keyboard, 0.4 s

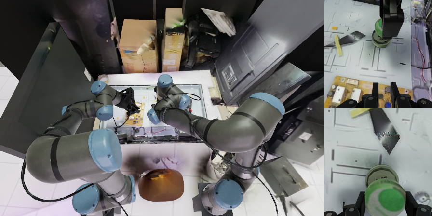R 28 992 588, 0 100 1, 99 0 16, 54. L -127 946 575, 57 82 9, 16 0 -99, 19. Camera 1106, 2 85 53, 100 -2 0

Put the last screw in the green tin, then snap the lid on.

R> a2 f17 w4 x40
